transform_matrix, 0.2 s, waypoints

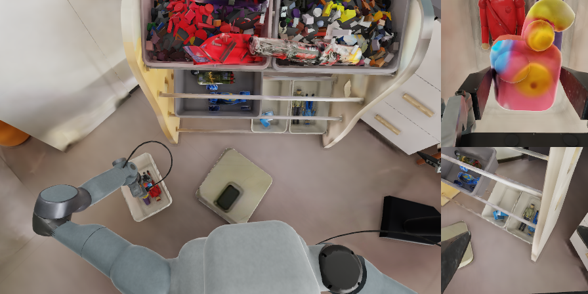R 295 -578 689, 72 37 -59, 47 -88 1, 101. L 355 409 77, 0 0 -100, -40 92 0, 63. Camera 102 48 1452, 29 -3 -96, -9 -100 0
right matrix: 0.515 0.468 0.718 0.295 0.281 -0.884 0.375 -0.578 0.810 0.009 -0.586 0.689; gripper: 0.101
left matrix: -0.919 -0.395 0.004 0.355 -0.395 0.919 -0.003 0.409 -0.002 -0.004 -1.000 0.077; gripper: 0.063

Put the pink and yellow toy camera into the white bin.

left matrix: -0.919 -0.395 0.003 0.355 -0.395 0.919 -0.002 0.412 -0.002 -0.003 -1.000 0.061; gripper: 0.076
